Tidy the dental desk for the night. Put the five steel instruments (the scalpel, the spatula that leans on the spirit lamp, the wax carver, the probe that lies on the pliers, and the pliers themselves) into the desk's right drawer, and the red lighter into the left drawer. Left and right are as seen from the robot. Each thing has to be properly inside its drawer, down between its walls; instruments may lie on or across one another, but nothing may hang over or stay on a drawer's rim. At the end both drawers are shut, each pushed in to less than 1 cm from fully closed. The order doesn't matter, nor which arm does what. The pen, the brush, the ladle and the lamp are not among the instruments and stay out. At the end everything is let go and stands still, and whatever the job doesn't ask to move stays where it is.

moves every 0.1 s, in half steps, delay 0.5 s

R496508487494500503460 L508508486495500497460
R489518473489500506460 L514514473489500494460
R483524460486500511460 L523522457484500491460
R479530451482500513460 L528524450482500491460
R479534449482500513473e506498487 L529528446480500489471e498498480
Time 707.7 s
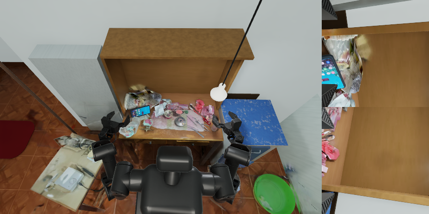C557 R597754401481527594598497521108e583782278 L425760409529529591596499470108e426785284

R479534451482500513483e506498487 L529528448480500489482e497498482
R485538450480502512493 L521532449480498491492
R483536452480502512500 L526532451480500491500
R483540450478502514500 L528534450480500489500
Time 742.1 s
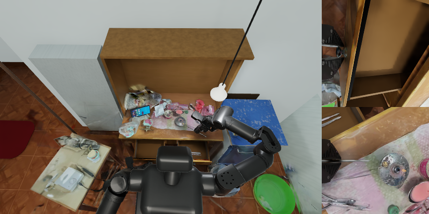C557 R558794380474595517552499585005e628713317 L471827331552571547582443496020e411748227

R486540435498472500496
R490556445496474499496
R492566457496474499496
R495574472496476501496
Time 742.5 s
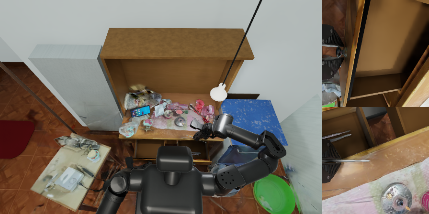C557 R554796366472595513538499592005e631713311 L471827331552571547582443496020e411748227

R498576478496478501496
R503578485496488499495
R500578486
R500570490
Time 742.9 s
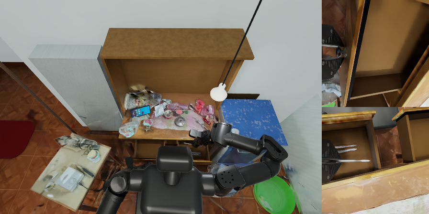C557 R552805358471595508519498598005e633716308 L471827331552571547582443496020e411748227

R500560490e492532501
R501540492e496526499
R498526490
R497512496500500500514
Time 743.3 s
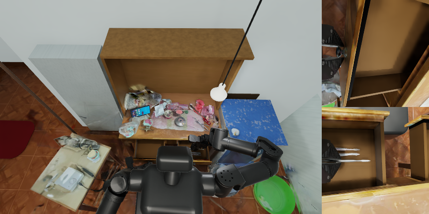C557 R552820356470595504509499600005e632720308 L471827331552571547582443496020e411748227

R498504498500500500510
R497484496498500500508
R497466496
R498428502504510499500
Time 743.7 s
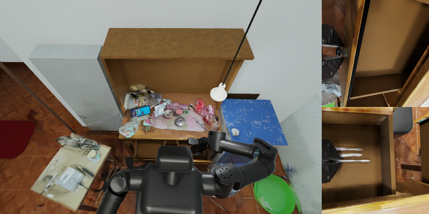C557 R552828355470595503509500600005e631724309 L471827331552571547582443496020e411748227

R498402502506522499500
R500392514510528498500
R506394523511532496500
R515418538511530496500
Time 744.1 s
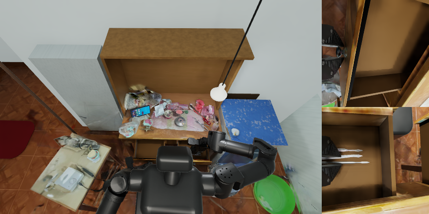C557 R552826355470595502510500600014e631723308 L471827331552571547582443496020e411748227

R519440551511526496500
R528466556508524497500
R529480560508522499500
R533492559506522499500
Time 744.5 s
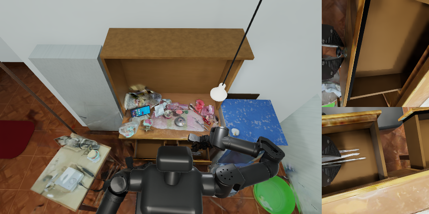C557 R553806355474596512531497595014e633718307 L471827331552571547582443496020e411748227

R532496557504520499500
R533498559506520497500
R532498557506520497500
R532498555504520499500
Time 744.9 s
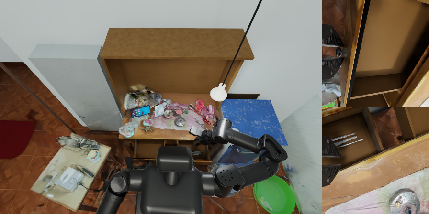C557 R559798366480595523547489588014e632716309 L471827331552571547582443496020e411748227

R532498557504520499500
R530498554504518499500
R524500544504514499500
R519500537504512499500
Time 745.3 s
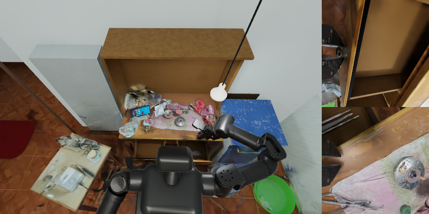C557 R566797378485595529559485579014e631716311 L471827331552571547582443496020e411748227

R508500521502506500500
R507500517500506500500
R507500519502506500500
R509500519502506500500
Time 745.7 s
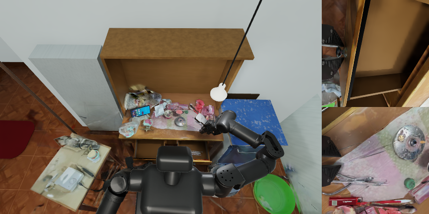C557 R573797388490594533569482571014e630716313 L471827331552571547582443496020e411748227

R507500515502506500500
R506500513
R504500513500504500500
R505500515
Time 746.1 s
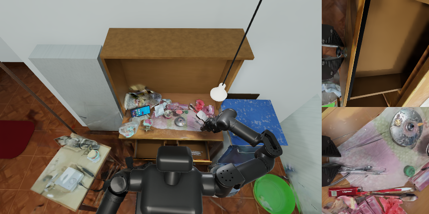C557 R575797392492593535572481567014e629717315 L471827331552571547582443496020e411748227

R504500511500504500500
R503500506
hold
hold
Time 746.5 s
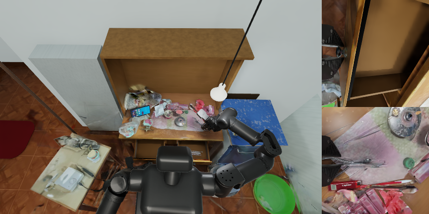C557 R577797395494593536574480564014e629717316 L471827331552571547582443496020e411748227

hold
R505522505498500498500
R514544510495502495500
R511548502495502497500
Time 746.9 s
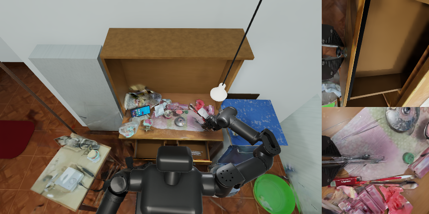C557 R578796396495593536575480563014e628717317 L471827331552571547582443496020e411748227

R501536496
R499524494
R501520496
R499512496498500500485
R499508496498500500485
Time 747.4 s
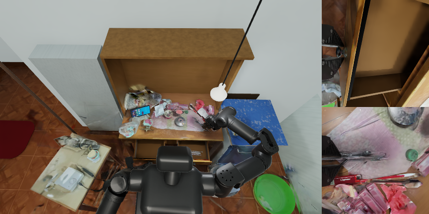C557 R579802399497594535575479562014e627719318 L471827331552571547582443496020e411748227

R499504496500500500491
R499504496
R499504496
R499504496
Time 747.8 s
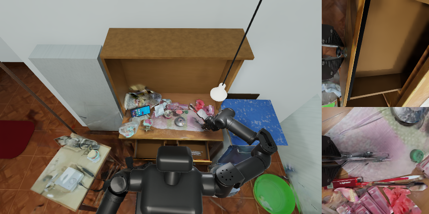C557 R579805398497594535576480562009e627720318 L471827331552571547582443496020e411748227

R499504496
R499504496
R499494496
R501484496
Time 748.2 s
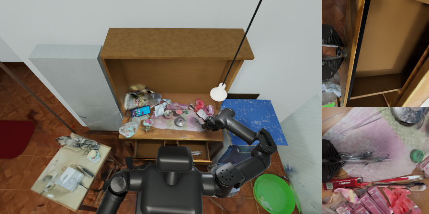C557 R579805398497594535576479562004e627720318 L471827331552571547582443496020e411748227

R502454500
R501428508
R500444514
R502476512
R503494504
R503494504
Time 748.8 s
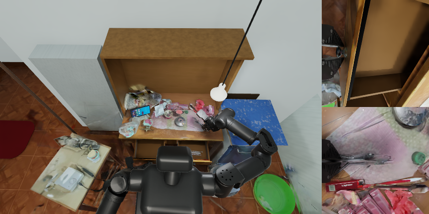C557 R579803396497594533575481563004e627719318 L471827331552571547582443496020e411748227

R501494504
R501494504
R501496504
R500496502
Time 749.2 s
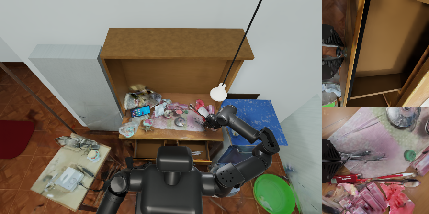C557 R579796397497594534576480562004e627717318 L471827331552571547582443496020e411748227

hold
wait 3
R491500483498494500496
R480502467496486501496
R472502454494480501496
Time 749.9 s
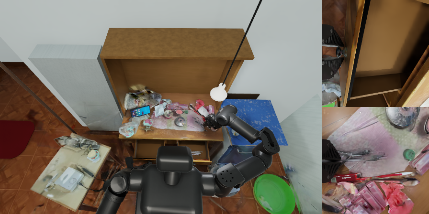C557 R579795398497594535576480562004e627716318 L471827331552571547582443496020e411748227

R468502447494478501496
R468504443494478501496
R467506441494476501496
R469506440494476501496
R469504440494478501496
R469504440494478501496
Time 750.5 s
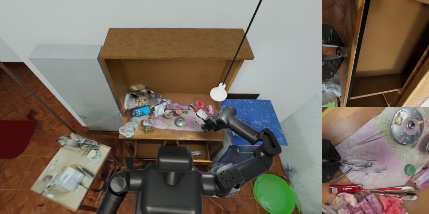C557 R574795389492595531567483572004e629716316 L471827331552571547582443496020e411748227

R467506441494476501496
R468512443492474501496
R468516443492474501496
R472530448492472501496
